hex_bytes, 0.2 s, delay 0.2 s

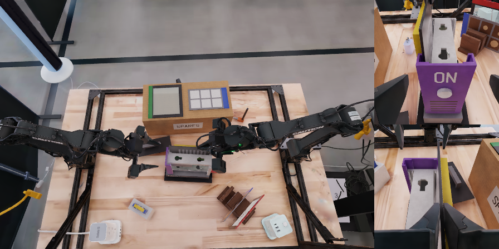R 46 808 274, -84 54 5, 6 0 100, 3. L -120 835 255, 90 43 -5, -5 0 -100, 79. Camera 1034, 0 91 41, 100 1 0

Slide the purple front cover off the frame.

9A48056EF800800800FFF800800800800800800016
